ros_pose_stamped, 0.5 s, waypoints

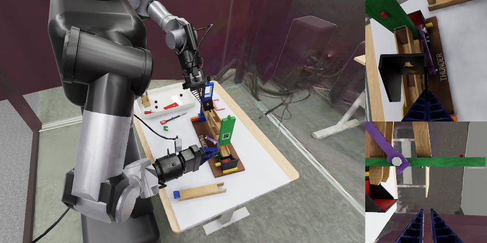R 281 -210 159, 99 13 -9, 9 3 100, 12. L 324 3 212, 7 -61 -79, -93 24 -27, 3. Camera -19 -605 821, 26 64 -72, 92 -38 0
right_pose: {position: {x: 0.2809, y: -0.2101, z: 0.1588}, orientation: {x: 0.484, y: 0.557, z: 0.503, w: 0.450}}
right_gripper: {position: 0.0118}
left_pose: {position: {x: 0.3239, y: 0.0030, z: 0.2123}, orientation: {x: 0.546, y: -0.772, z: 0.285, w: 0.158}}
left_gripper: {position: 0.0029}

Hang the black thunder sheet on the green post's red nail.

right_pose: {position: {x: 0.2809, y: -0.2100, z: 0.1588}, orientation: {x: 0.484, y: 0.557, z: 0.503, w: 0.450}}
left_pose: {position: {x: 0.3428, y: -0.0601, z: 0.2050}, orientation: {x: 0.596, y: -0.708, z: 0.268, w: 0.266}}
left_gripper: {position: 0.0000}
